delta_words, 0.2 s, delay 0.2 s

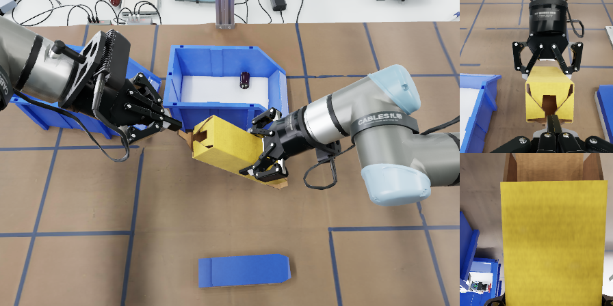R 28 580 276, -70 71 -1, 2 0 -100, 68. L -96 450 274, 71 70 2, 3 0 -100, 1. Camera 771, 0 90 44, 100 0 0

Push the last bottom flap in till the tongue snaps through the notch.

R right 0 close 19 L left 6 up 2 near 1 tipaway 0 open 1
